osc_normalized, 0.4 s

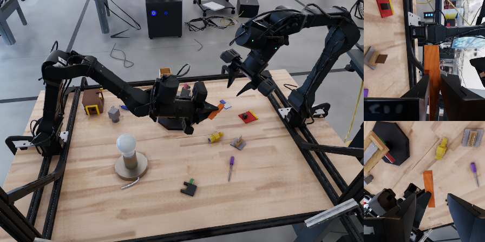R -35 -168 244, 7 43 -90, -74 -59 -34, 36. L -51 -106 177, 5 -97 -22, -4 -23 97, 12. Camera -659 95 726, 72 -11 -69, -15 -99 0

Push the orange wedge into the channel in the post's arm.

[0.005, -0.003, -0.064, -0.056, 0.050, 0.032, 0.09, -0.010, -0.030, -0.011, -0.027, -0.048, -0.067, 1.00]
